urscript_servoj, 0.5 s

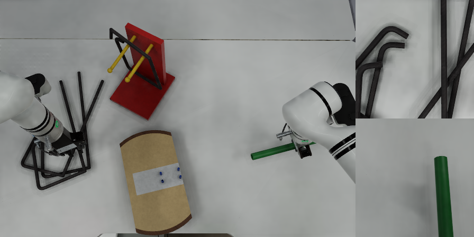R joints 43 98 -113 -62 -145 -89 285, 378 -319 60, 6 -26 -96, -97 -25 1, 18. L joints -50 -88 125 53 106 77 -223, 361 254 68, -6 -8 -99, 36 -93 6, 18. Camera 156 -1 864, 34 -1 -94, 0 -100 1
servoj([0.7504, 1.7096, -1.9707, -1.0807, -2.5343, -1.5478, 4.9759]) # right
rq_move(183) # right
servoj([-0.8656, -1.5420, 2.1825, 0.9198, 1.8500, 1.3359, -3.8870]) # left
rq_move(182) # left

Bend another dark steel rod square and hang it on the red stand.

rq_move(255) # right
servoj([-0.8730, -1.6140, 2.1994, 0.8029, 1.8647, 1.2764, -3.8328]) # left
rq_move(179) # left
